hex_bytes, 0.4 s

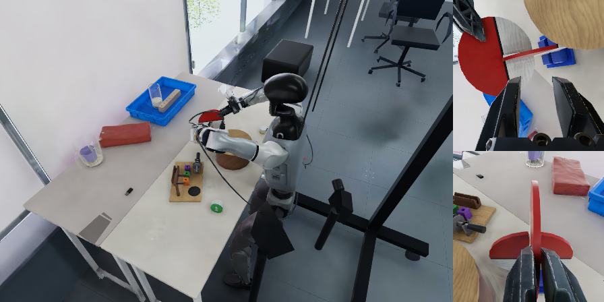R -27 814 1061, -89 37 -28, -30 1 95, 5. L -63 815 934, 14 61 78, -9 80 -60, 25. Camera 966, 1 70 71, 100 -1 0

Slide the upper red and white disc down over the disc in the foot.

78F7F783B7FC8197FBFFF800800800800800800B06
